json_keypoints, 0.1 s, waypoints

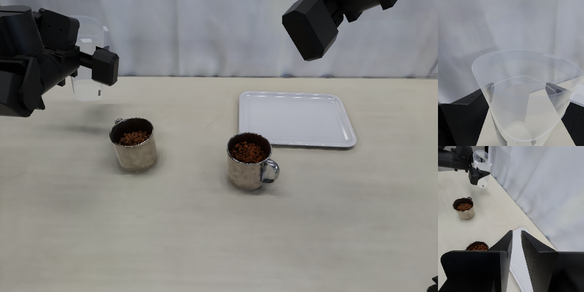R 344 -137 296, 62 51 -59, 75 -61 26, 12. L 508 243 173, 97 -17 -15, -20 -95 -25, 69. Camera -82 -20 465, 70 -2 -71, -2 -100 1
{"right": {"points": [269.6, -198.2, 367.2, 332.5, -127.0, 292.2, 356.4, -146.6, 300.5]}, "left": {"points": [391.5, 262.8, 191.1, 499.6, 200.8, 162.0, 517.3, 284.9, 184.4]}}

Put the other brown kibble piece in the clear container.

{"right": {"points": [269.9, -197.7, 368.6, 332.2, -127.0, 292.5, 357.1, -147.4, 301.2]}, "left": {"points": [370.4, 312.4, 177.2, 489.2, 278.8, 157.1, 488.7, 349.1, 159.8]}}
